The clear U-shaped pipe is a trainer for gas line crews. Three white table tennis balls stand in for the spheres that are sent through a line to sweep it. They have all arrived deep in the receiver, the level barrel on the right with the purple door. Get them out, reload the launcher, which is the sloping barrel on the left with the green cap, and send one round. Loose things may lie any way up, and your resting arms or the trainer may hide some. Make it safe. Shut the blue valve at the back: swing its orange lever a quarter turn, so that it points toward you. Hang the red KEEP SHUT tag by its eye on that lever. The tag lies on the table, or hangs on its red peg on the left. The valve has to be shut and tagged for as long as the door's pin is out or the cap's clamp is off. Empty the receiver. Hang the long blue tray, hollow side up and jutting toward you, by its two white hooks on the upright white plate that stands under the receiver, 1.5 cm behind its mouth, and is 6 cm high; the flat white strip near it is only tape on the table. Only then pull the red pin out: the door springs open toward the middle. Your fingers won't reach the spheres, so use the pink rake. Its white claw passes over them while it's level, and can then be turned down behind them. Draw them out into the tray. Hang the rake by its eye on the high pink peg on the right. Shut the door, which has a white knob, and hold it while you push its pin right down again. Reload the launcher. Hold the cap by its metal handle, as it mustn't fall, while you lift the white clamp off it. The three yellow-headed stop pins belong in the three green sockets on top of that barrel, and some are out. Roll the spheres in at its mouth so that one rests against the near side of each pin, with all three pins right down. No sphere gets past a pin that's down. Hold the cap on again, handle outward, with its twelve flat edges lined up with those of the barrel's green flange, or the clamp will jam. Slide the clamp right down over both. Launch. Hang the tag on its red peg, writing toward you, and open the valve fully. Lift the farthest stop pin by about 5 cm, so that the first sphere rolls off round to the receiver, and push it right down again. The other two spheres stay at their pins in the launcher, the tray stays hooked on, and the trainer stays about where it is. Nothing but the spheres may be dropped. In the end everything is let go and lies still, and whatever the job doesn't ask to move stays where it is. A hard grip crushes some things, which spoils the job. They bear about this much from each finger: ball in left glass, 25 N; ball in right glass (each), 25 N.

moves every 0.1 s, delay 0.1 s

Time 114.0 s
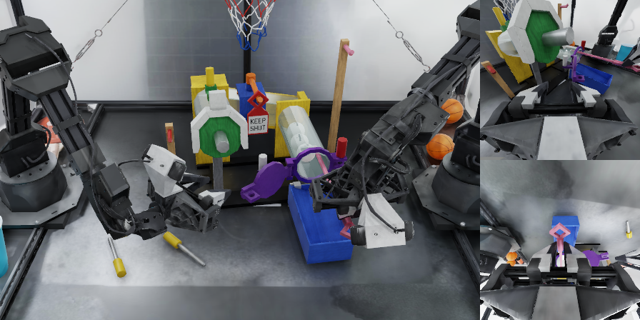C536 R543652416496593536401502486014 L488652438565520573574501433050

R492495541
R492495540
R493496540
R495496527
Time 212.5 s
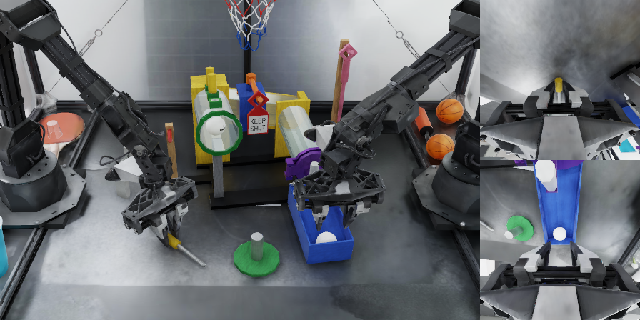C536 R539663420498599512599500514044 L463684431513598487569500573017

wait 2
L500489501
L500479501
L498466503503503498490
L499457506506506495490
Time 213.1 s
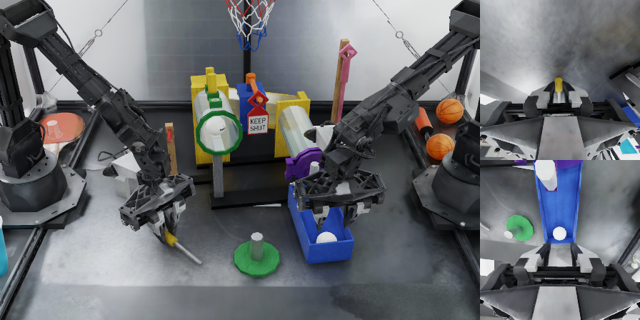C536 R540663420498599512599500514044 L461681432511599488569501572017

L500464504506507495490
L497468505509510495490
L495469507513514495490
L494465509515516494490
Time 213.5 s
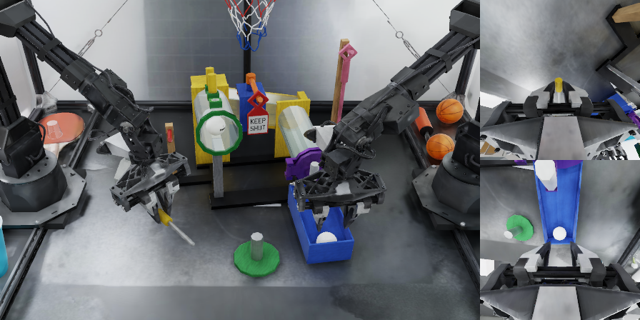C536 R540663420498599512599500514044 L459670436514599497575492566017

L495464509516517493490
L497462509516516493490
L499462510517516494490
L501460510517516494490
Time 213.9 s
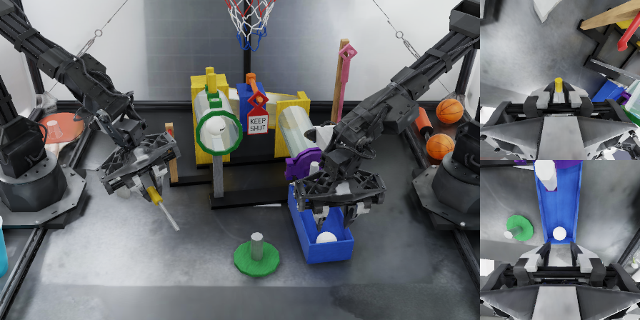C536 R540663420498599512599500514044 L455660440520597513585476547017

L502459510517517494490
L504458509516517493490
L505458509516517493490
L507457509516517494490
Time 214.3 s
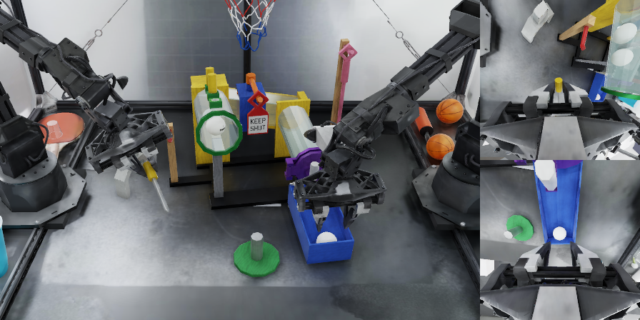C536 R540663420498599512599500514044 L455647445528592528590465525017

L508457509517517494490
L510456510517517494490
L511456510517517493490
R499508502 L513456510517516493490
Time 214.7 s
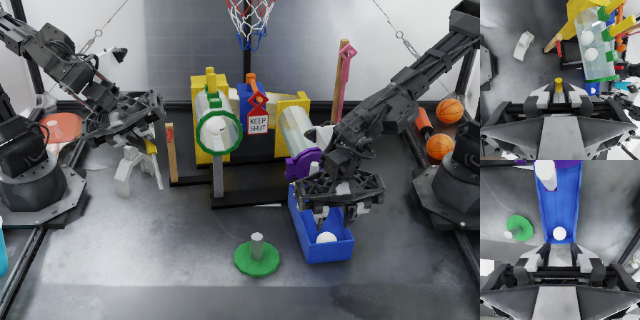C536 R540663420498599512599500514044 L456634449539583539591458499017

R498516503500500501500 L514456510517516493490
R499525504 L516456511517516494490
R499530505 L518456511517516493490
R500526505 L519456513516516493490
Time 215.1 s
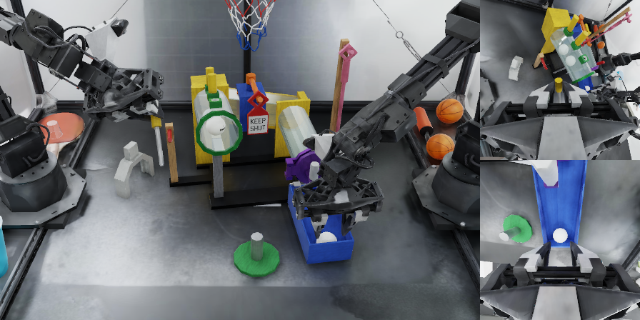C536 R539669420497599512599501514044 L460622454551572546586457472017

R500521505 L521457513516516493490
R500512504 L523457516516515493490
R500505504 L524458518517515493490
R501502503 L526458518517515492490
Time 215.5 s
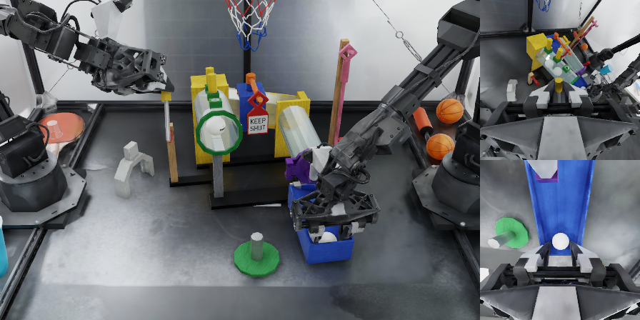C536 R539675421497599512599501514044 L466610458564560547576461448017

R502502502 L527459518517515492490
R502502502 L529460520517515492490
R502502502 L528462520515514492490
R502501502 L521470514511509493490
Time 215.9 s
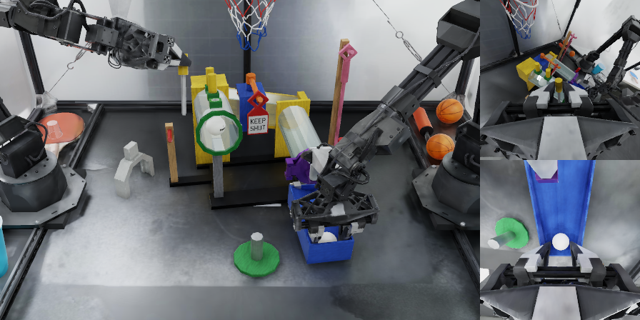C536 R539675421497599512599501514044 L475599464576547545562470427017

R502501502 L518474511509508494490
R502501502 L518477510509508495490
R501501502 L518477511509508495490
R502501502 L516480510507506496490
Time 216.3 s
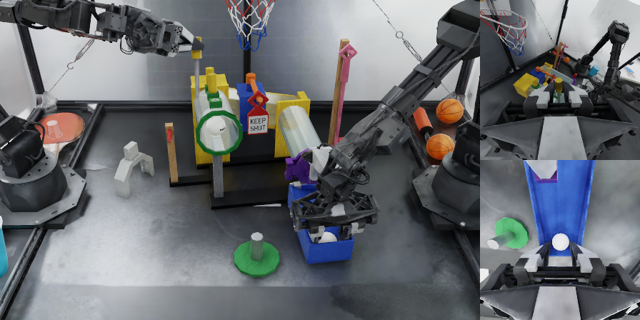C536 R539675421497599512599501514044 L481593469583538541552477418017

R502501502 L513483506505505496490
R502501502500501499494 L511489503504504496490
R501500502500501499494 L509494502504504497490
R501501502500500499488 L509497501504503498490
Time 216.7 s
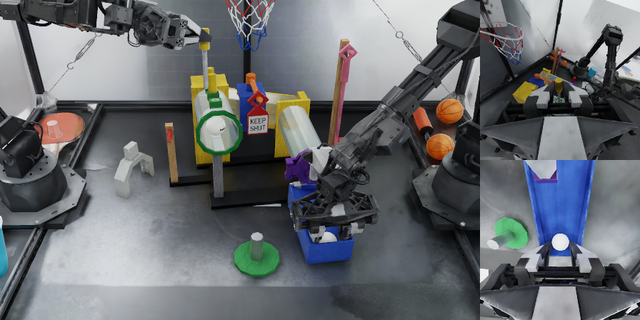C536 R539675421497599512599501514041 L484591471585535539547478415017

R501501502500500499488 L508502502504503499490
R501500501500500500488 L508504502505503499490
R501500501500500500494 L507503502504502499490
R501500502500500500494 L505502501503502499490
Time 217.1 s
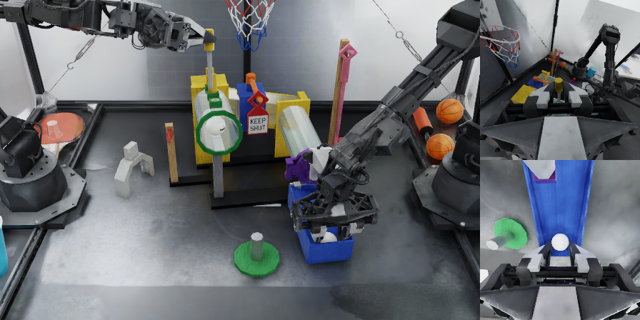C536 R539675421498599512599501514038 L486592471587532537544481412017

R501500502500500500494 L503499500
R500500502500500500504 L502498500
L502497500
L502497500
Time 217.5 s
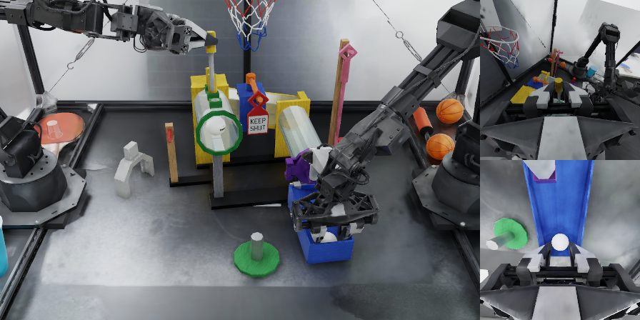C536 R539675421498599512599501514038 L486593471587532537544482412017

L502497500
R501501502 L502497500
L502497500
L502497500
L502497500
L502497500
L502497500
L502497500
R500489499 L502497500
R500478498 L502497501
R497465499501499500500 L502497501
R492456498502498502500 L502497500
R490454498502497503500 L502497500
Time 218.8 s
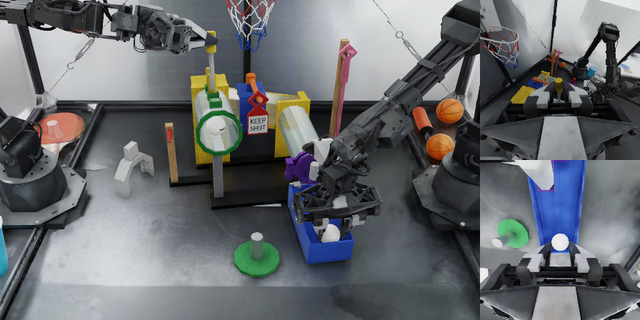C536 R539667422499599514599499514038 L486593471587532537544482412017

R482458502506494504500 L503500499
R475462506509492505500 L504504497
R471463509511491505500 L505507495
R480475504508494503500 L505504494
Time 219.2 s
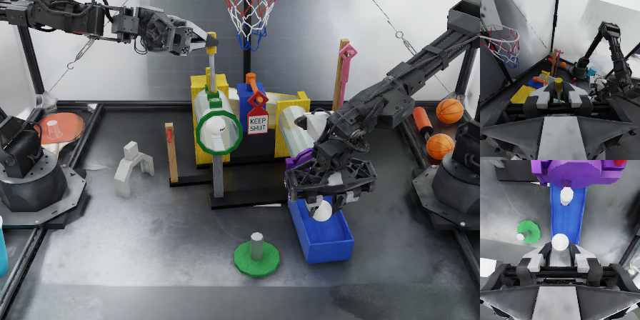C536 R534656424495597522598501520038 L487594472587532538545481412017

R479478503508495503500 L504500494
R474474503510495504500 L503499495
R468469505512494505500 L503499495
R476476502509495503500 L503498495
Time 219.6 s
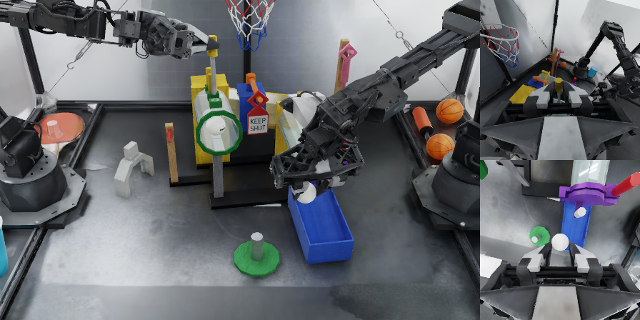C536 R525647428489593534596501527038 L487595472587532538545482413017

R475477502510496504500 L502498496
R470474502512496504500 L501499497
R466470502513496505500 L501498498
R475477501509498504500 L501497498
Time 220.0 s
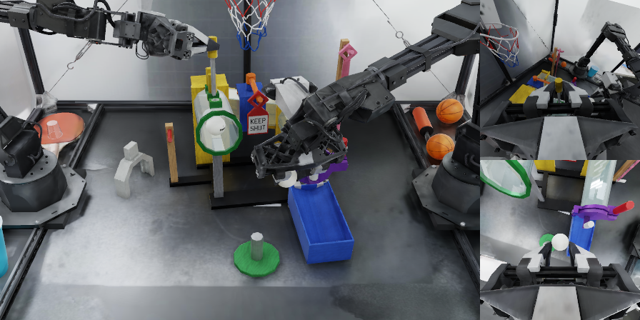C536 R515639430485587546595500531038 L487596471587532537544482412017

R474479501510499504500 L501496498
R468477502513499505500 L500496498
R464475503514499506500 L501495498
R462478504515501506500 L501495498
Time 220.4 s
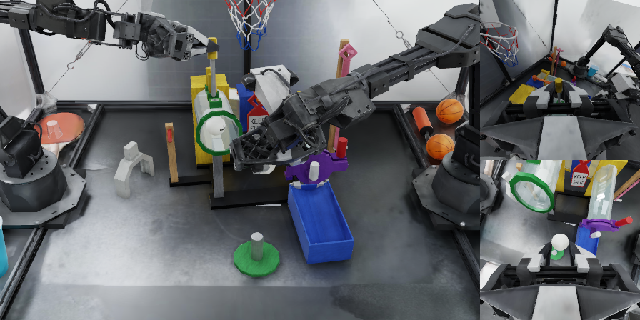C536 R507634431482581556595499532038 L487596471587532537544482412017

R463482504514502506500 L501495498
R467485505512503505500 L501495498
R473486506509503505500 L501495498
R482489510506502505500 L501495498
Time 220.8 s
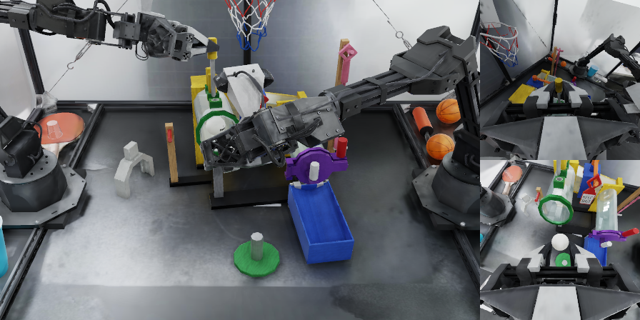C536 R494631432480569570595498530038 L487596471587532537544482412017

R488492513503502504500 L501496498
R490492513502501503500 L501497499
R492493511501501503500 L501497499
R493493509501501503500 L501497499
